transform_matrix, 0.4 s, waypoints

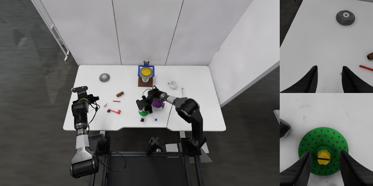R 252 16 40, -11 26 -96, 92 39 0, 38. L 239 369 246, 64 17 -75, 25 -97 -1, 32. Camera -151 46 1043, 47 0 -88, 2 -100 1
right matrix: -0.377 0.919 -0.111 0.252 0.883 0.393 0.258 0.016 0.281 0.000 -0.960 0.040; gripper: 0.038
left matrix: 0.725 0.253 0.641 0.239 0.183 -0.967 0.175 0.369 0.664 -0.009 -0.748 0.246; gripper: 0.032

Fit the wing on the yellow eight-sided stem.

right matrix: -0.021 0.999 0.029 0.319 0.875 0.004 0.483 0.154 0.483 0.035 -0.875 0.091; gripper: 0.039
left matrix: 0.725 0.254 0.640 0.240 0.185 -0.967 0.174 0.369 0.663 -0.007 -0.749 0.246; gripper: 0.033
